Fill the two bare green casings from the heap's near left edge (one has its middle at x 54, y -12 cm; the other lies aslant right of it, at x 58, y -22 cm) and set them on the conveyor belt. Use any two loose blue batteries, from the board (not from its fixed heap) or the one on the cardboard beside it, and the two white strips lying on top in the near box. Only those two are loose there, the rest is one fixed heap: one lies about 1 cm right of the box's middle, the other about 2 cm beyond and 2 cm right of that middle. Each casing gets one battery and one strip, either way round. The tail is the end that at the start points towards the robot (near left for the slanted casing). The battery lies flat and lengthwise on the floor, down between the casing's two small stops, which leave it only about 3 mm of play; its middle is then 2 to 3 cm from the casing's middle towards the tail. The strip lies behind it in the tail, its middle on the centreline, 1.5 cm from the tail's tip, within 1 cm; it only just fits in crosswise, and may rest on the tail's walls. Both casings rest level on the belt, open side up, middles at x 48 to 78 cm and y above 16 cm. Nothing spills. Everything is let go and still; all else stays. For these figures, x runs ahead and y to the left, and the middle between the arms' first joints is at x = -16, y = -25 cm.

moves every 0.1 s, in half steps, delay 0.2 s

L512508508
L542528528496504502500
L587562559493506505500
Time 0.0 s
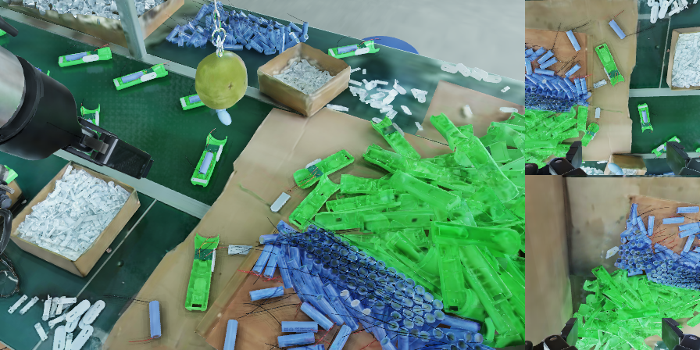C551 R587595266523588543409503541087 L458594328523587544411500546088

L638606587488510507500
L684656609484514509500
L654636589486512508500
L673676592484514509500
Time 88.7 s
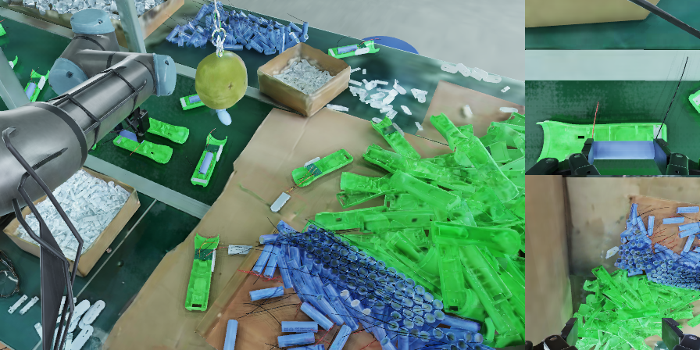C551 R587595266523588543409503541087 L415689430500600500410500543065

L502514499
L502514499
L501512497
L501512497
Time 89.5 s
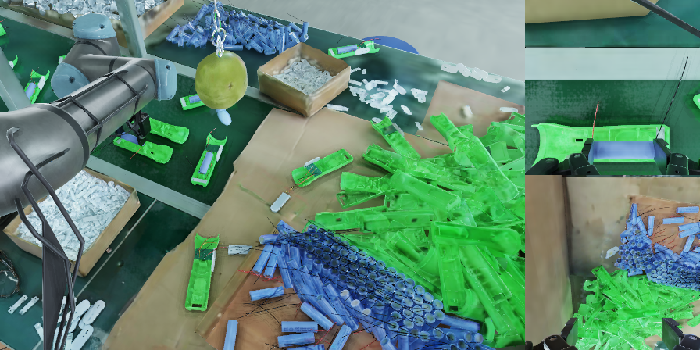C551 R587595266523588543409503541087 L415692431500600500410500543065

L500510500
L501510497
L501510497
L501510497
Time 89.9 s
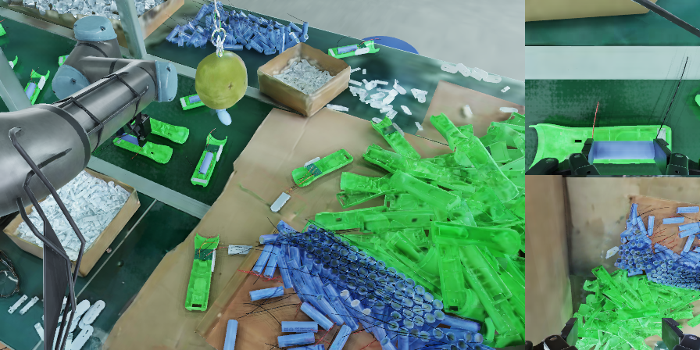C551 R587595266523588543409503541087 L415693431500600500410500543065

L501508497
L502506499
L502504499
hold
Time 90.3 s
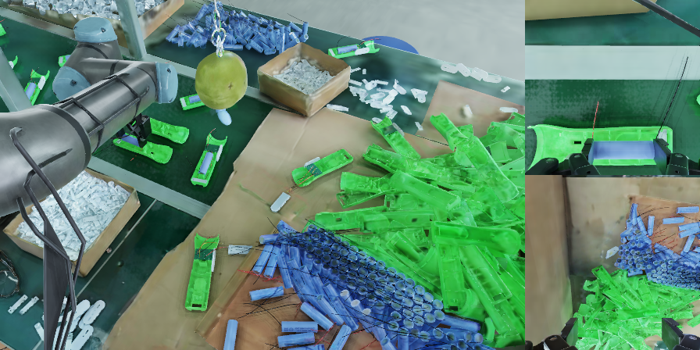C551 R587595266523588543409503541087 L415694431500600500410500543065

hold
L500502500500500500514
L500502500500500500509
L500500500500500500509
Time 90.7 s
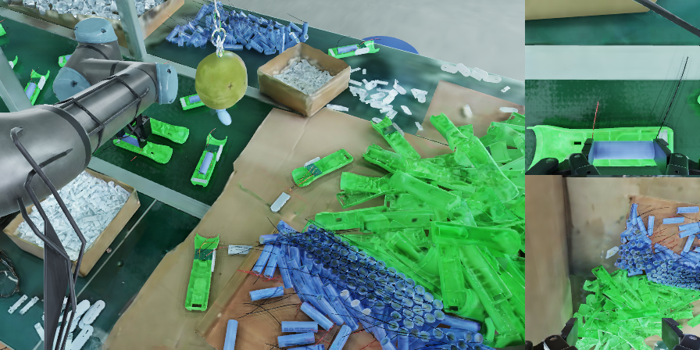C551 R587595266523588543409503541087 L415694431500600500410500543065

L500500500500500500509
L499500498500500500506
hold
hold
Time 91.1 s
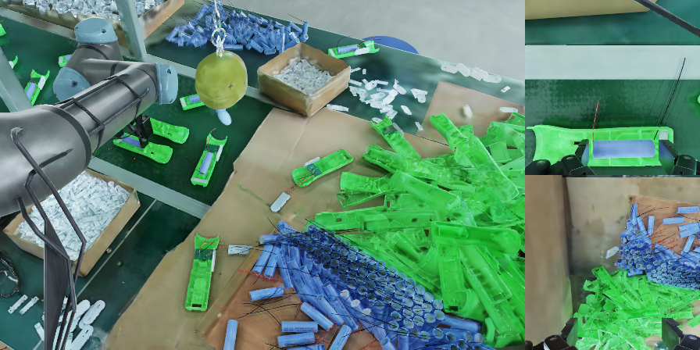C551 R587595266523588543409503541087 L415694431500600500410500543074

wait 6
L501486502
L501474502
L501464502
L501464502
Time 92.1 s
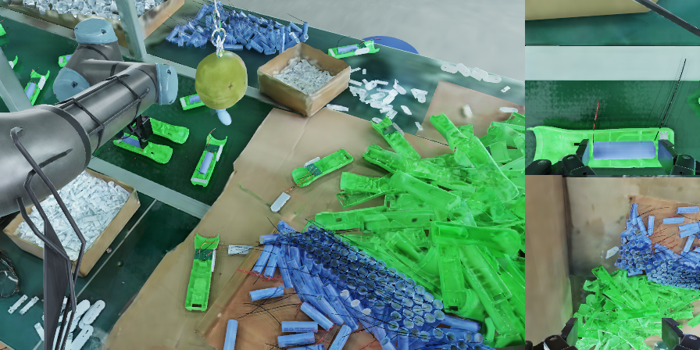C551 R587595266523588543409503541087 L415694430500600500410500543074

L501460502500500500460
L501458502500500500460
L501456502500500500460
L501452502
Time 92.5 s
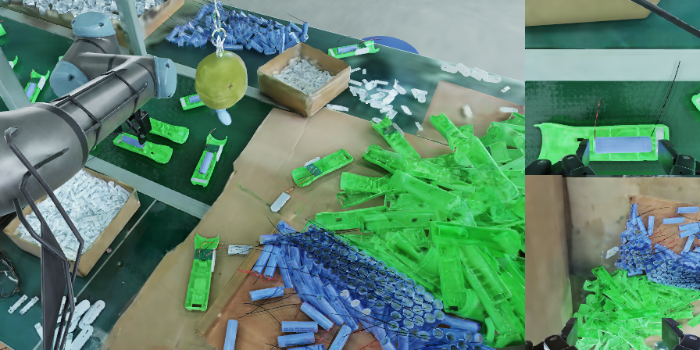C551 R587595266523588543409503541087 L415690430500600500410500543074

L501458502500500500460
L501470502500500500472
L500480500500500500481
L500488500500500500481
